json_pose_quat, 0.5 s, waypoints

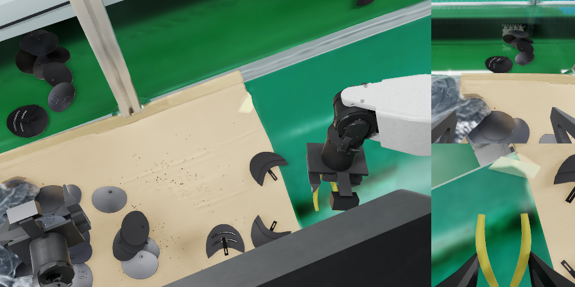R 290 -258 66, -30 16 -94, 41 91 2, 47. L 442 237 144, 93 0 -37, -1 -100 -1, 89. Camera 150 30 989, 31 -13 -94, -38 -92 0
{"right": {"position": [0.290, -0.258, 0.066], "rotation": [0.166, -0.205, -0.963, -0.048], "gripper": 0.047}, "left": {"position": [0.442, 0.237, 0.144], "rotation": [0.001, -0.828, 0.004, -0.560], "gripper": 0.089}}

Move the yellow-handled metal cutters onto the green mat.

{"right": {"position": [0.283, -0.285, 0.041], "rotation": [0.169, -0.210, -0.962, -0.043], "gripper": 0.002}, "left": {"gripper": 0.090}}
